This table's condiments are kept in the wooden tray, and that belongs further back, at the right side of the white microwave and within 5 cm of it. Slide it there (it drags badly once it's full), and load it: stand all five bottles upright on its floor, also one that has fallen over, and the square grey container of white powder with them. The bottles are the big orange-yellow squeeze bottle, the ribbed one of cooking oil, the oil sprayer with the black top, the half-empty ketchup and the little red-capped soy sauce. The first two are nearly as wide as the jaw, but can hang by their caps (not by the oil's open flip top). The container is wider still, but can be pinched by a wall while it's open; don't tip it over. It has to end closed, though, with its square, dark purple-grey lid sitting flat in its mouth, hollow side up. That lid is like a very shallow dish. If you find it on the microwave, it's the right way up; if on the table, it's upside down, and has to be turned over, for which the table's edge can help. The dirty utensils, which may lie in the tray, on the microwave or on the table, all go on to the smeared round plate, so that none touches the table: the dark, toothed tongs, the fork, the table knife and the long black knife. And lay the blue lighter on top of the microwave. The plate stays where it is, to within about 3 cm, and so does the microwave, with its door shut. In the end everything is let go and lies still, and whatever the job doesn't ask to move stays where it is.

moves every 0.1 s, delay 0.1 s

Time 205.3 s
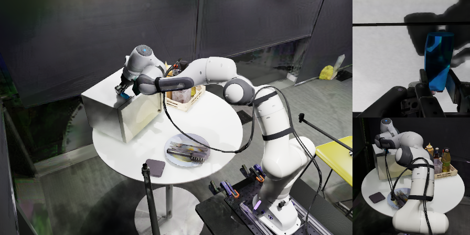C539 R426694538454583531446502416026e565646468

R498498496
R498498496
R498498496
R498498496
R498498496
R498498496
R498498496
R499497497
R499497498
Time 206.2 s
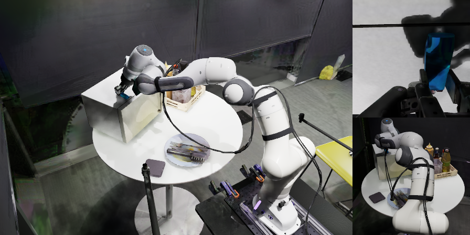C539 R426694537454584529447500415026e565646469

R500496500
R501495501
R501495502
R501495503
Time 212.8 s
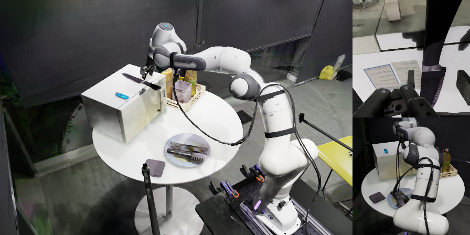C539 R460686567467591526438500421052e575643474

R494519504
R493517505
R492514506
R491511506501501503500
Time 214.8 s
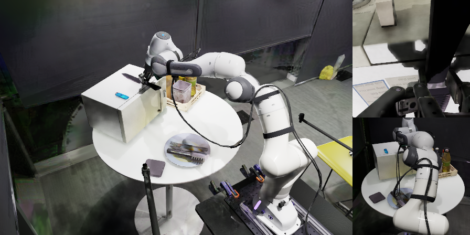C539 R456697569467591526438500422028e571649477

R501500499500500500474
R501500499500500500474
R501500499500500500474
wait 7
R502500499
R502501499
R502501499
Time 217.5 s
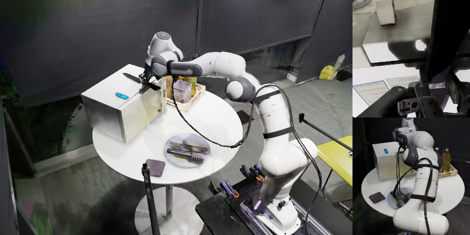C539 R456697569467590527437500422027e572647476

R515466489497501503490
R524471480495502505490
R531481473494502507490
R535491467497502507490
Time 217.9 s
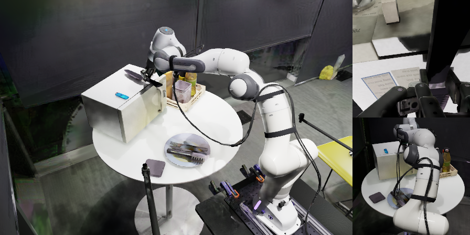C539 R460690568465590525436496423027e576643474

R537498462501502506490
R538503457504502506490
R530502462504501504490
R531501461507501503490
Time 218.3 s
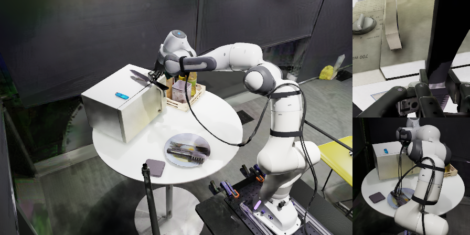C539 R470691561459588525435491425027e588630468

R530498460510501504490
R530497458512501505490
R524494465510500504490
R525495465510500502490
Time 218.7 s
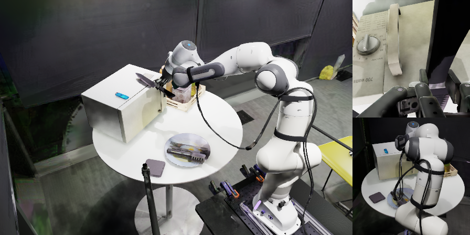C539 R478695552457584533434495425027e595621456

R525494465511499503490
R526495463513498503490
R519493469511497502490
R519495469510496501490
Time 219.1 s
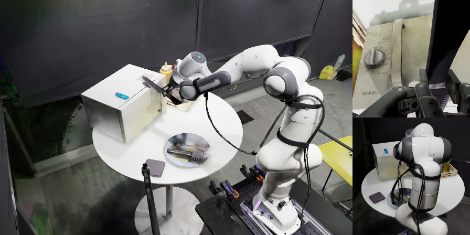C539 R488699543456580540433499426027e598615443

R519496470509495501490
R520499468510494501490
R512495474509494501490
R511498473507493500490
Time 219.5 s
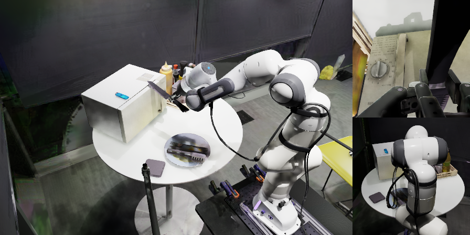C539 R497704535455578544434503425026e600612432

R510500472505491500490
R511504471505490500490
R504499477505491500490
R503503477503489499490
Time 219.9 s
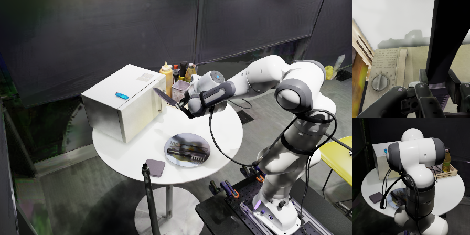C539 R506710528454577543437506423026e602611425

R503507477501488498490
R506511475500487498490
R499506480500488499490
R498508479499487498490
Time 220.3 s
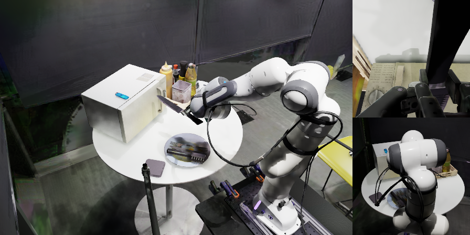C539 R514717523454579540442507419026e605611423

R498511478498486498490
R501516476496484497490
R495509480497486498490
R495510481496486498490
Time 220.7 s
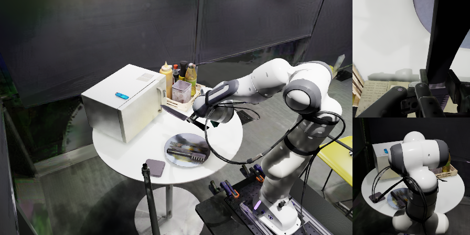C539 R521726518455583533449507414026e606611424

R495512480496485498490
R498518479495484497490
R493510484496487498490
R491513486496487498490
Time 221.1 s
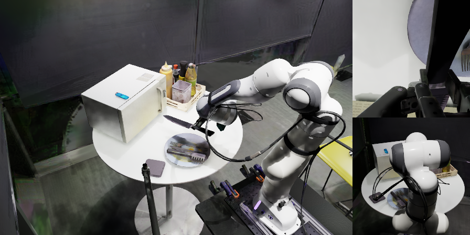C539 R527734513458587524456504410026e607611424

R490517488496487498490
R489518490496487498490
R487520494497489498490
R483518497498490499490
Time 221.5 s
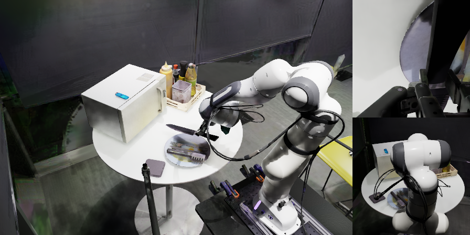C539 R532741508460590517463501407026e607611426

R480516499499491500490
R477509501500492502490
R474506504500493502490
R472503506501494503490
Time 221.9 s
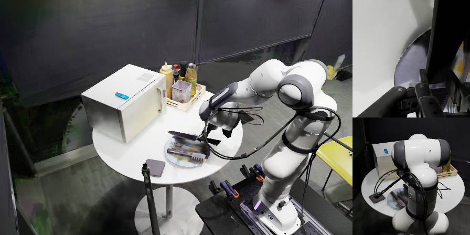C539 R535748506462592513466499406026e604611430

R470502508502494503490
R469500509502495503490
R469501510503495503490
R469501511503495503490
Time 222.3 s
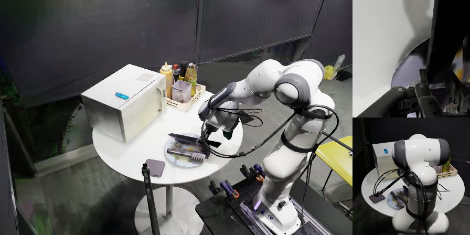C539 R535751505462592512467498406026e603612432

R470502511503495503490
R470500511503495502490
R470499510502495502490
R471498509502495502490
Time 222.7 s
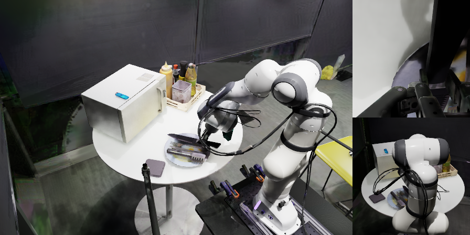C539 R535753506461591512467499406026e601612433

R471498508502495502490
R472497508502495502490
R472497508502495502490
R474497508502496502490
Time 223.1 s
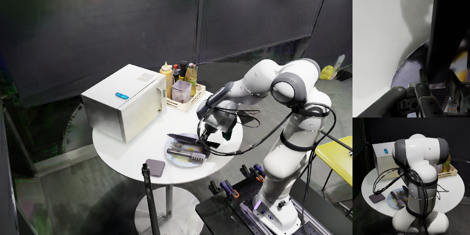C539 R534753506461591512468499405027e600612434

R479496508502498502490
R487496506
R494496504
R499496502
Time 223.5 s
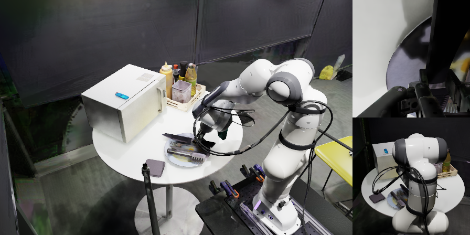C539 R528753507460591512471499404027e598613437

R501496500
R502497499
R502497499
R502497499
R502497498
R502497498
R502497498
R502497498
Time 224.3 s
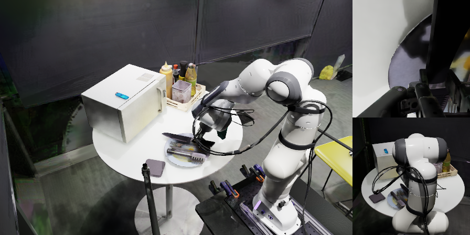C539 R527753508459591512471500404026e597613437

R502498498
R502499497
R502500497
R502501498
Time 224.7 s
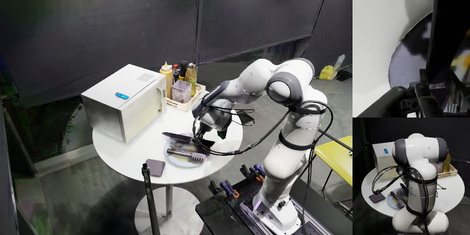C539 R527752508459590513471500404026e598613436

hold
hold
hold
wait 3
R499500500500500500514
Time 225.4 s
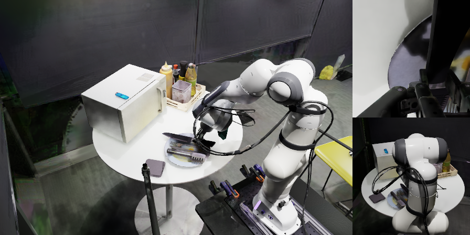C539 R528752508459591513471500404026e598613436

R499500500500500500512
R499500500500500500512
R499500501500500500505
hold
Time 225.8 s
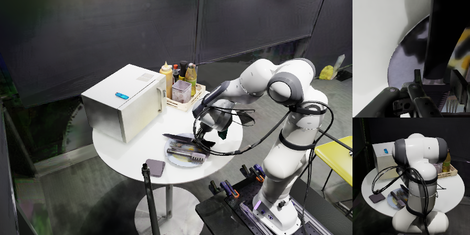C539 R528752507459590513471500404039e598613436

hold
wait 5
R503492500
R506482499
R510463497
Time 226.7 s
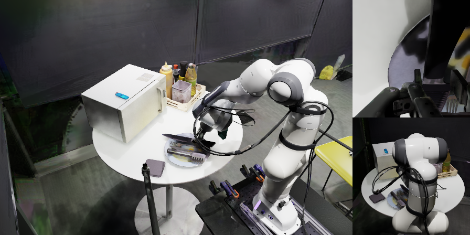C539 R528751508459590513470500404039e599613435

R515447492
R507447485495506499500
R497453479492513498500
R486471475490518496517
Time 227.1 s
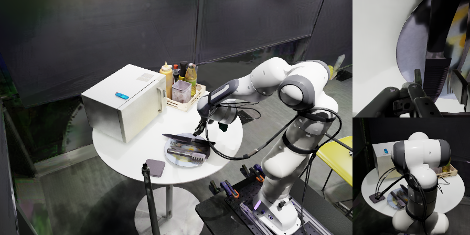C539 R528739509460591513468499405039e606611427

R479488475489521495517
R476500478488522494514
R474505482488523494505
R471506487488524494500
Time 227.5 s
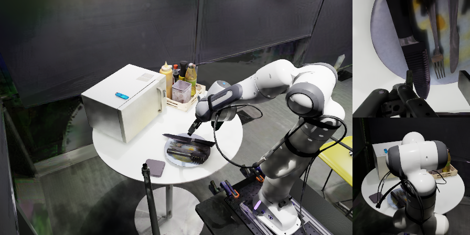C539 R521733502465593512448492415055e607610420

R469507489488524495500
R467508489488524495500
R466509489488524495500
R465509489489524494500
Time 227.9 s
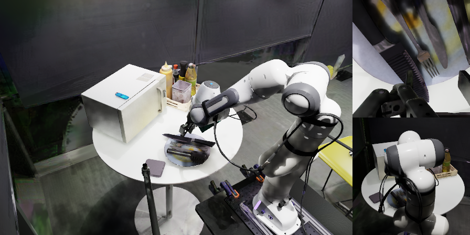C539 R513733497472596510429487431055e603611422

R464508489489524494500
R464508489490525494500
R464508489490525494500
R464508489491525493500
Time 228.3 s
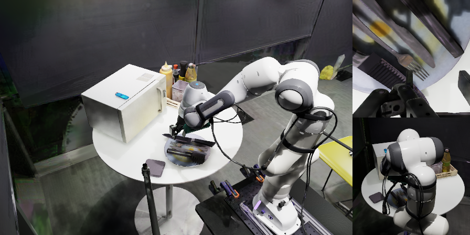C539 R504735493479597508413486453055e599612428

R464509488491525493500
R463509488491525493500
R462509487492525493500
R461510486492525493500
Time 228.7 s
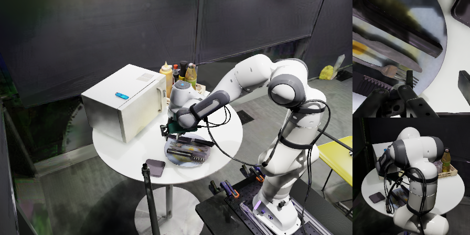C539 R495735489486599506403488478055e594614436

R462510485493524492500
R472510490495518494500
R476512493496515494500
R480514496497514494500
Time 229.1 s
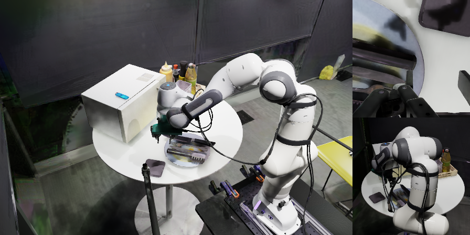C539 R485736485492600503400492500055e589617443

R482514496497513493500
R483514496498511494500
R486514497498508495500
R490515498499506495500
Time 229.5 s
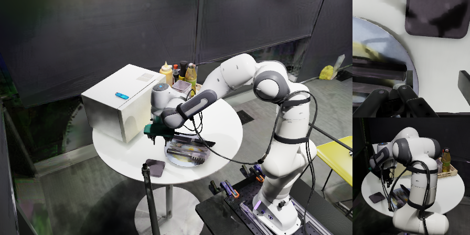C539 R480738483495600501401495513055e585620447

R492515499499505495500
R493515499500505495500
R493515499500505496500
R494514499500504496500
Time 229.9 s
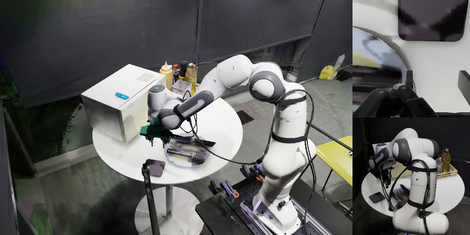C539 R478740482497600500402497519055e582622450

R496511499500502496500
R498509500500501496500
R499507501500500496500
R499507501501500497500
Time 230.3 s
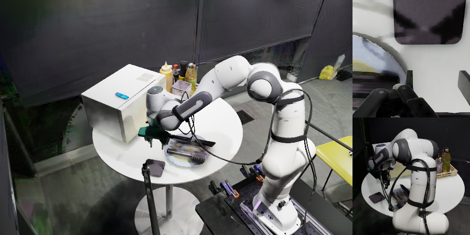C539 R477742482497600499402497521055e581623451

R499507501501500497500
R499506500
R499504499
R499502500
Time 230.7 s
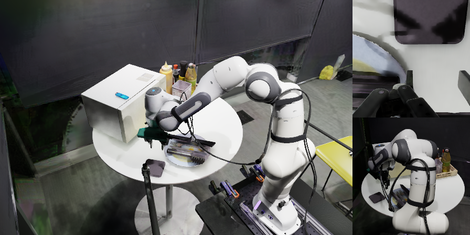C539 R477743482499600500402499521055e579624451

hold
hold
hold
hold
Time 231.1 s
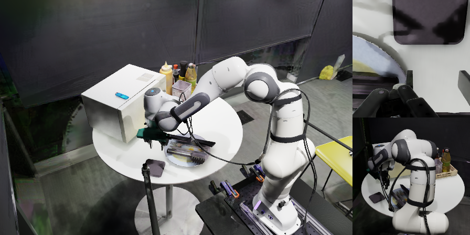C539 R477744482500600500402500522055e578624452

hold
R499508500500500500491
R496517500500500500491
R495526500500500500492
R492531500
R491526500
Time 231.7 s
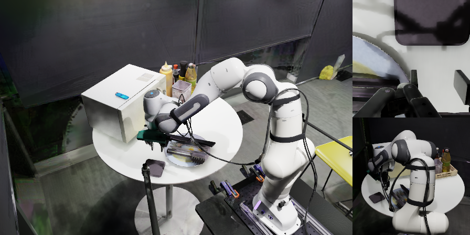C539 R477748482502600500402502521046e577626453

R491523500
R492519501
R492516501
R493512501
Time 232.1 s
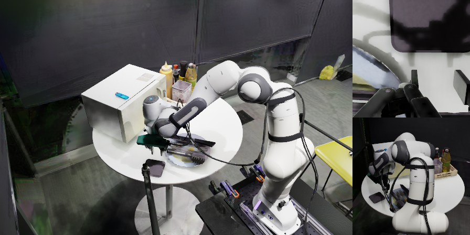C539 R477754482503600500402503521046e574629455

R493511500
R493510500
R493509500
R493510500
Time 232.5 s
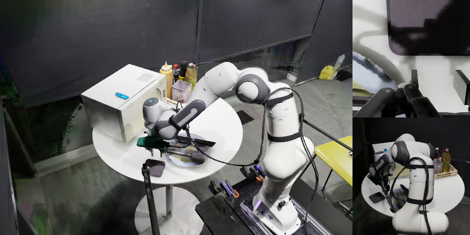C539 R477757482503600500402503521046e573630456

R494511501
R494510501
R494507501
R494504500
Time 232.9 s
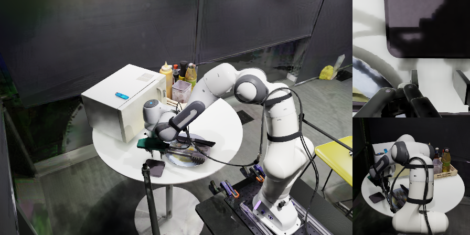C539 R477760482503600500402503521046e572631457

R494502500500500503500
R494501500500500503500
R495501500
R498502499
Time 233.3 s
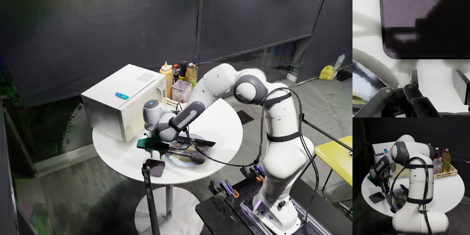C539 R475760482501600500402501521046e572631457

R499501499
hold
hold
hold
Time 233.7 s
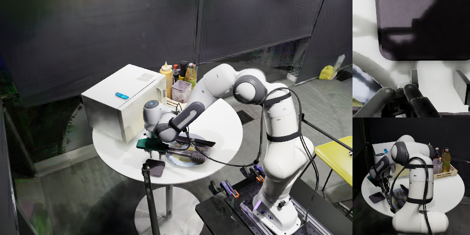C539 R475761482500600500402500521046e571632457

hold
R500500495
R499500491
R496500485500495500500
R493500480500491500500
R491500475500487500500
R490500473500483500500
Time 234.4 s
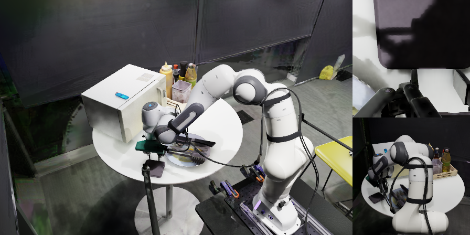C539 R473761478500600500402500518046e570632456

R491500472500482500500
R492500474499482500500
R495500481499486500500
R497500484499488500500
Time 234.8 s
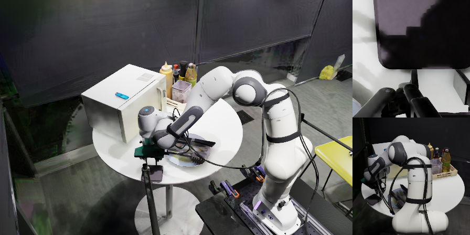C539 R470761470500600500400500502046e569632454

R499500487500490500500
R500500487500490500500
R500500487500491500500
R501500489499493500500
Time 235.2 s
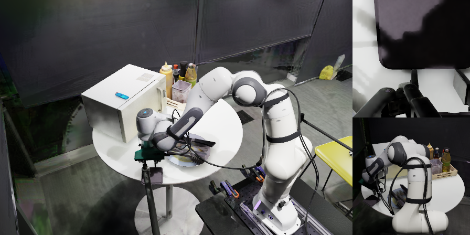C539 R469761467500600501400500494046e568632454

R501500490499495500500
R502500490499495500500
R502500489499496500500
R502500490500496500500
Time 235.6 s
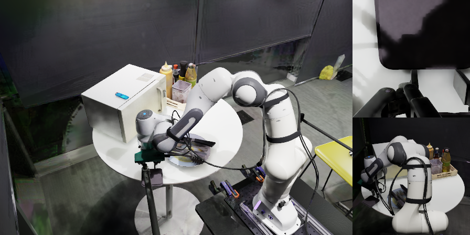C539 R468761464500600500400500491046e568632453

R502499493500497500500
R503499495
R503499497
R503499498
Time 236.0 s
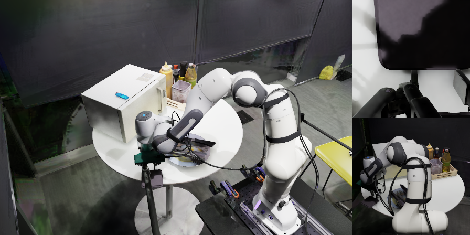C539 R468761462500600500401500489046e568632453

R503499498
R503498498
R503498499
R503498500
R503498501
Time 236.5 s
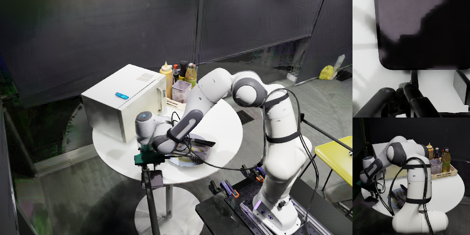C539 R468761462500600500401500488046e568632453

R503498502
R503498502
R502499501
hold
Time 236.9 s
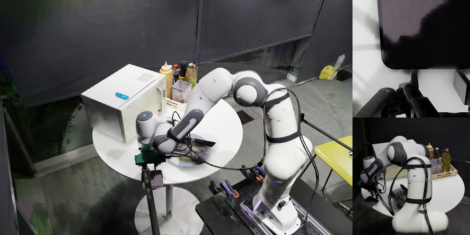C539 R469761462500600500401500488046e568631453

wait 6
R498492506
R498484512
R498463513
R499445511
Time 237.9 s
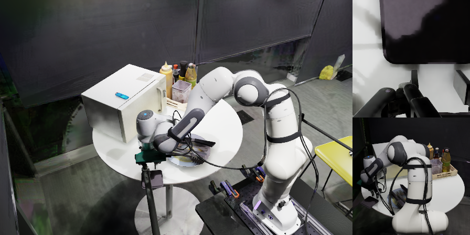C539 R469759464499600501401499487046e570630452

R507440500501493500500
R515442491503485501500
R525455483506480501500
R533468480508478501500
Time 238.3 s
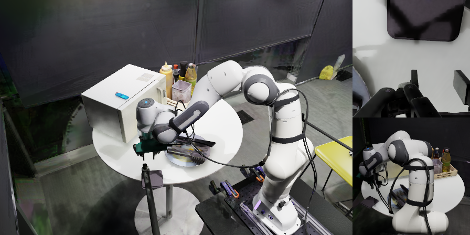C539 R468743465495600504402496479046e576624447

R537478479509477502500
R535482480510477504500
R535485481511478504500
R534486481513478505500
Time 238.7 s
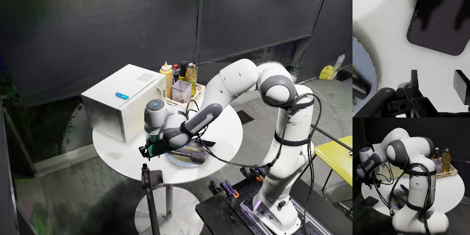C539 R476736458491599512411497455046e586617436

R533487480515479505500
R533487480516480505500
R531489480519481505500
R529490480521482506500
